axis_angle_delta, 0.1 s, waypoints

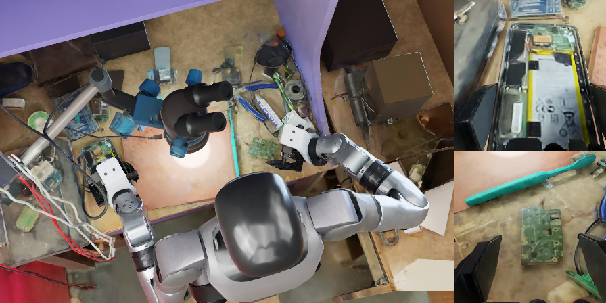R 207 -116 41, 38 66 -65, 86 -50 -1, 65. L 258 264 29, 76 25 -59, 23 -97 -12, 74. Camera -104 81 1288, 26 -7 -96, -27 -96 0

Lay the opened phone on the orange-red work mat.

right position: 0.0 0.0 0.0; rotation: -0.12 -0.76 -0.64 0.4; gripper: 6.5
left position: 0.2 -0.1 0.4; rotation: 0.11 -0.99 -0.08 1.2; gripper: 3.3
